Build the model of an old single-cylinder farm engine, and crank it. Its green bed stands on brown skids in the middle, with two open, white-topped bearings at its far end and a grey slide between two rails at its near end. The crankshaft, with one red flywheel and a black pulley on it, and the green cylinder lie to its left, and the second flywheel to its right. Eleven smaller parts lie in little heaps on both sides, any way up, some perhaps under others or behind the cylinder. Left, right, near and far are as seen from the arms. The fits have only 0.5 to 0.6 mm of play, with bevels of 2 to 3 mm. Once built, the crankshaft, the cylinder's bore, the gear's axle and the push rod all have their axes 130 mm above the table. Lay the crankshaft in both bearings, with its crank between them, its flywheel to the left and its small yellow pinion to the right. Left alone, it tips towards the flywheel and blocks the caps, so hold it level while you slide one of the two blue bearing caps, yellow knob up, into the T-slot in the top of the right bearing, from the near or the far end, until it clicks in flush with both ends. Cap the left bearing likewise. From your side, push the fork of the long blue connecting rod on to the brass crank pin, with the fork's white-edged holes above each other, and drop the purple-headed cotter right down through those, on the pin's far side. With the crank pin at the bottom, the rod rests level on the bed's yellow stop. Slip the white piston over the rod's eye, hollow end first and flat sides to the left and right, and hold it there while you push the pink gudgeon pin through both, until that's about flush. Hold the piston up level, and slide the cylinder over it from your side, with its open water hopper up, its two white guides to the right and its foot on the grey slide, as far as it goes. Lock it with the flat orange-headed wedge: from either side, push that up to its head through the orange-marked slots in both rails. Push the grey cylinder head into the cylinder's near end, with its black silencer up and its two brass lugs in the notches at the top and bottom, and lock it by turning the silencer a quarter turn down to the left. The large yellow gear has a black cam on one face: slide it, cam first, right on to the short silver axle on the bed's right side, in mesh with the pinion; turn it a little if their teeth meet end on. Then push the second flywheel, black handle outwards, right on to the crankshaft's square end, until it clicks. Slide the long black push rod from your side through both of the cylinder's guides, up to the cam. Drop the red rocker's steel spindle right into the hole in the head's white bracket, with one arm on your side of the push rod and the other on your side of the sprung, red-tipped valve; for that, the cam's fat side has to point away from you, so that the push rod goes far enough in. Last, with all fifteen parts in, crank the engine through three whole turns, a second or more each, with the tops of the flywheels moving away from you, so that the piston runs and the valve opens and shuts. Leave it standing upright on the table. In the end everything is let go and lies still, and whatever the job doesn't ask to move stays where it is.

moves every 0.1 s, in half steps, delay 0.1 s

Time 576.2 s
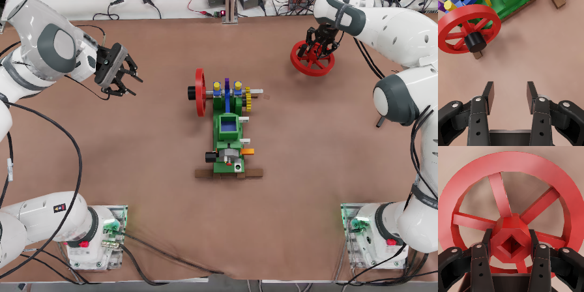C571 R594738434484598485574502433045e615633330 L427689366542591500454521414043e389593251

R481442473472552513490
R481446475472552513490
R479448475470552511490
R479452473470550511490
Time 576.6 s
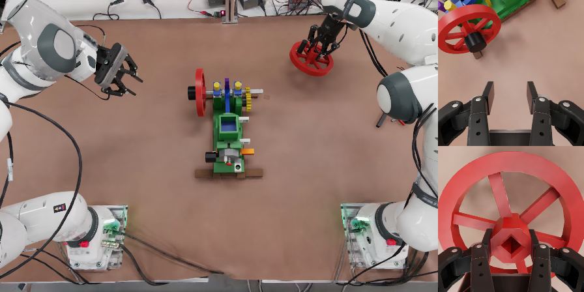C571 R591734430473594478556497417045e617633331 L427689366542591500454521414043e389593251

R477454473468550511490
R477456473466550511490
R477458473466550511490
R477460471464548511490
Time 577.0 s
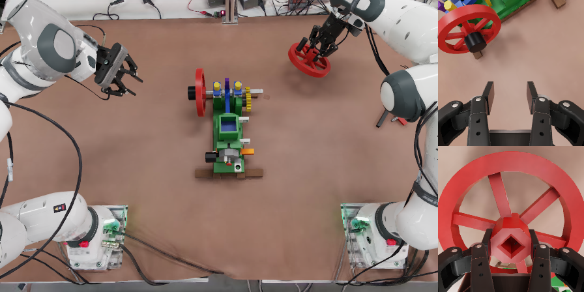C571 R588731426462588472536486408045e620633332 L427689366542591500454521414043e389593251

R477462471464548509490
R477464467462546509490
R477468465462546509490
R475470461460546511490
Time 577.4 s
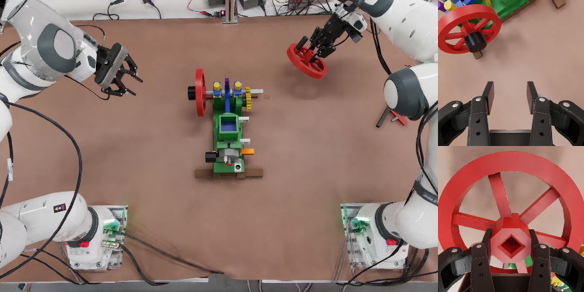C571 R585729423451581469516473405045e622633332 L427689366542591500454521414043e389593251

R475470457458546511490
R475468453458546511490
R477466451456544511490
R477462449456544511490
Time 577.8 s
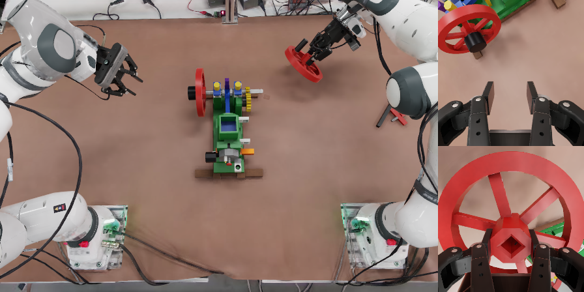C571 R581730420440573467498457410045e623633332 L427689366542591500454521414043e389593251

R475456445456542513490
R476452443454542513490
R476448441454542513490
R478448441452540513490
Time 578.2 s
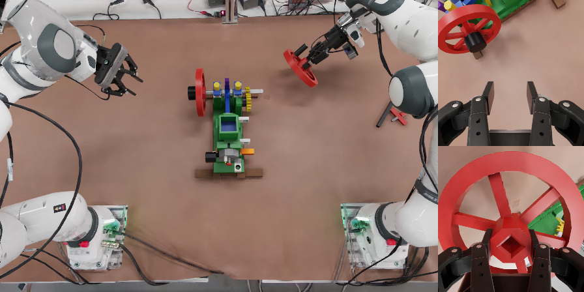C571 R578731415430563467483440422045e624632332 L427689366542591500454521414043e389593251

R478446441452540513490
R480446441452538515490
R480446441450538515490
R480446443450536515490
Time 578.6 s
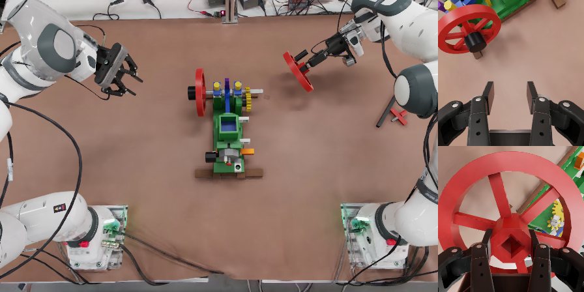C571 R575730409420551469473423442045e626629331 L427689366542591500454521414043e389593251

R480444443450536515490
R479444445450534517490
R479442445448534517490
R479442445448534517490
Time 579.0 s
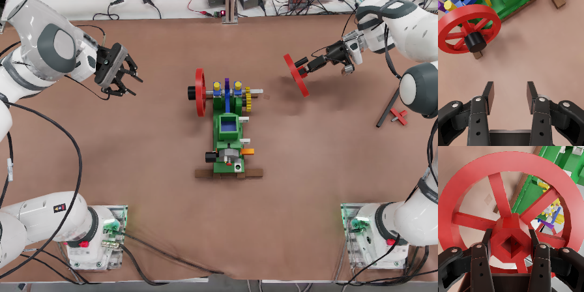C571 R573730405413541473470413462045e627628330 L427689366542591500454521414043e389593251

R479442447447532519490
R477442447447532519490
R475440445447530521490
R475440445445528521490
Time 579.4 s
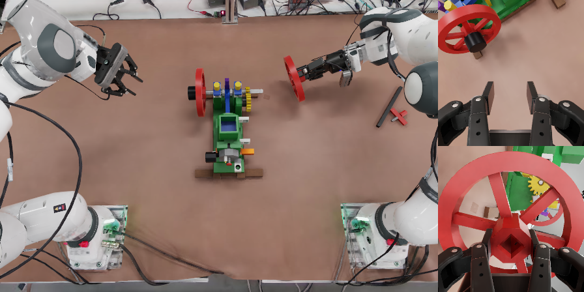C571 R570729399406528481473404490045e629625328 L427689366542591500454521414043e389593251

R475440447445528521490
R471440445445526523490
R469440445447526523490
R462442441447526525490
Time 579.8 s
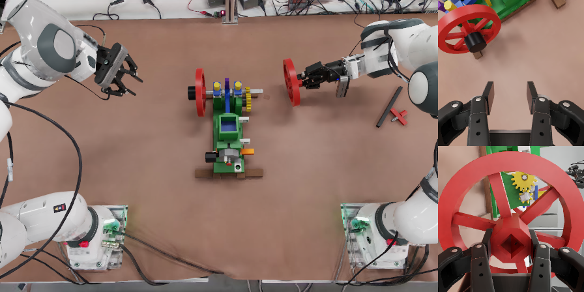C571 R566728394402517489482403516045e629624327 L427689366542591500454521414043e389593251

R456444441447524525490
R449450447447522525490
R445456457449520525490
R445462469463514521490
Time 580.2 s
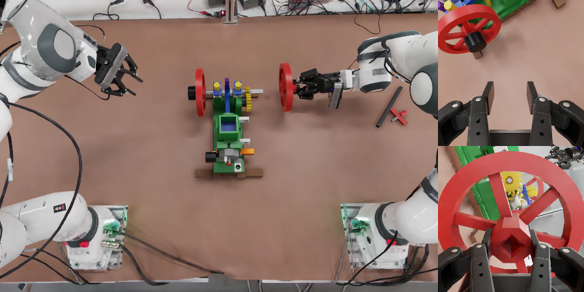C571 R559729389400507498493407537045e629623327 L427689366542591500454521414043e389593251

R449468479476506515490
R464468487486502510490
R468474495488500508490
R470480497490500506490
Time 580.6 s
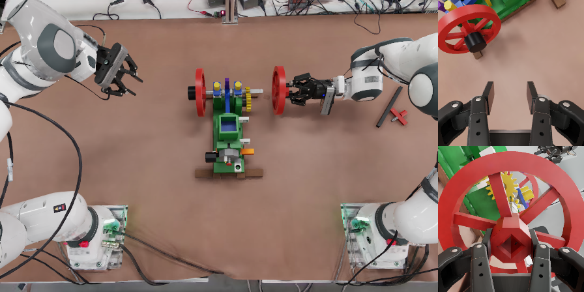C571 R553728386400503501498410543045e627623327 L427689366542591500454521414043e389593251

R472482497490500506490
R470484495490498506490
R470484497492498506490
R470484499492498506490
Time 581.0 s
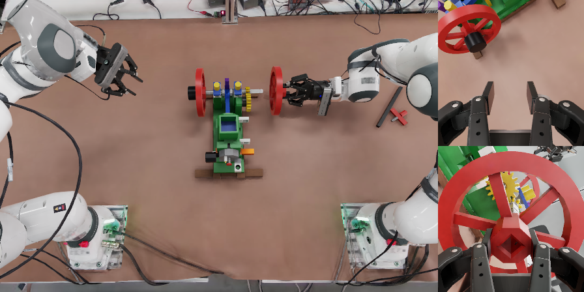C571 R551730386400503501498410544045e627624327 L427689366542591500454521414043e389593251

R476480501494498506490
R474480501494498506490
R474480503494498506490
R474480503494498506490
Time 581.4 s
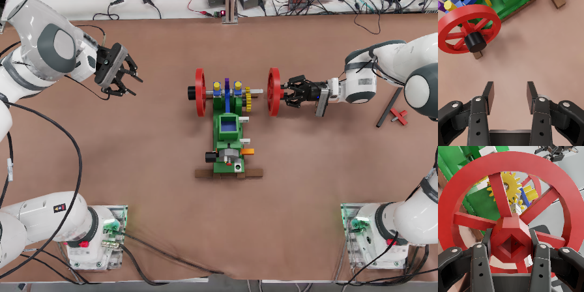C571 R549730386400503501498410544045e626625327 L427689366542591500454521414043e389593251

R478480501494498504490
R482478502494498504490
R486476502496498506490
R486474502496498506490
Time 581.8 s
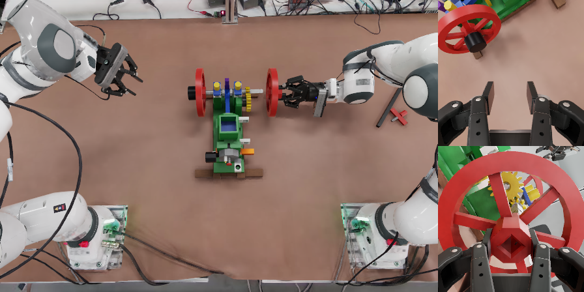C571 R548731386400503501498410544045e625625327 L427689366542591500454521414043e389593251

R486474502496498506490
R486474502496498506490
R486474502496498506490
R486474502496498506490
R488474502494496506490
R492478500494498506490
R498484500
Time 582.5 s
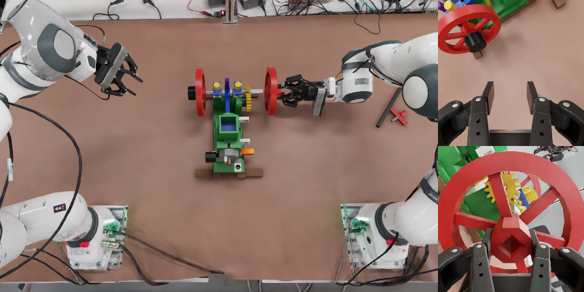C571 R546729386400501501499411545045e625625327 L427689366542591500454521414043e389593251

R502488498
R502490498
R502490498
R502490498
R502490498
R502490498
R502490498
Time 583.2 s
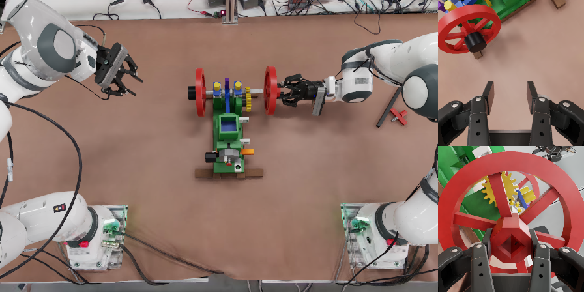C571 R546729386400501501500411546045e625625327 L427689366542591500454521414043e389593251

R504494498
R504496500
R504496500
R504496500
R504496500
R504496500
R504496500
R504496500
R504496500
R504496500
R504496500
R502498498
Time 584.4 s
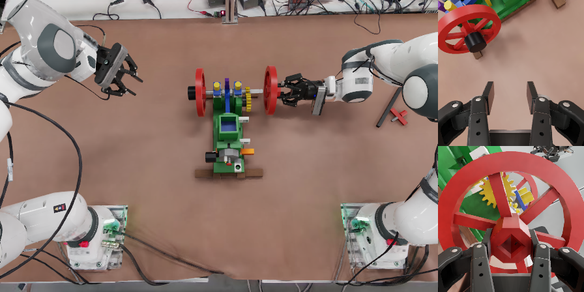C571 R546728386400500501500411547045e625625327 L427689366542591500454521414043e389593251

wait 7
R496498496500498498490
R492500496
R486500496
R480500495
R476500495
R474500497
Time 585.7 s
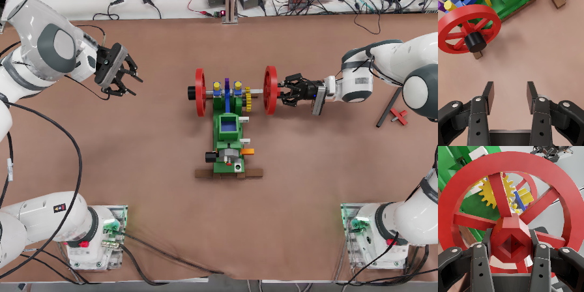C571 R545728385400499500500412547045e625625327 L427689366542591500454521414043e389593251

R474502501
R476504503
R476506505
R476506505
